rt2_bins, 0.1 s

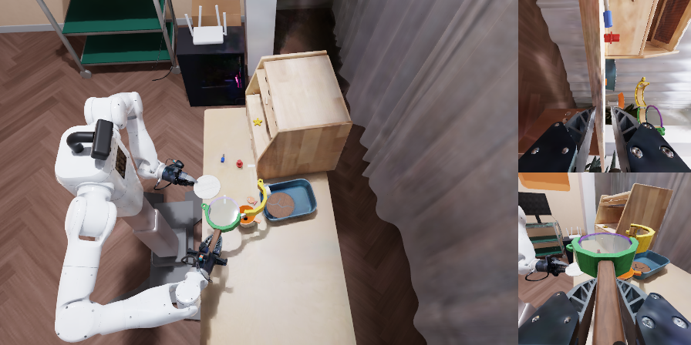R 352 -219 200, 31 88 -36, 94 -33 0, 24. L 243 118 6, 91 -41 0, 0 0 100, 21. Camera 472 -586 1431, 5 46 -89, 100 -9 1

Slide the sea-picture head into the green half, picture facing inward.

0 128 128 128 128 128 128 255 130 127 128 128 128 128 191
